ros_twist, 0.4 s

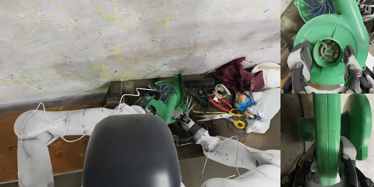R 404 -208 104, 74 67 -5, 5 1 100, 32. L 368 -85 268, 40 -37 -84, -70 -72 -2, 63. Camera 56 -31 1208, 39 -2 -92, -6 -100 -1

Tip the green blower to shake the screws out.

right_twist: {linear: {x: 0.000, y: 0.000, z: 0.000}, angular: {x: 0.00, y: 0.00, z: 0.00}}
right_gripper: {position: 0.000}
left_twist: {linear: {x: -0.019, y: -0.017, z: -0.004}, angular: {x: 0.00, y: 0.00, z: -0.01}}
left_gripper: {position: 0.021}
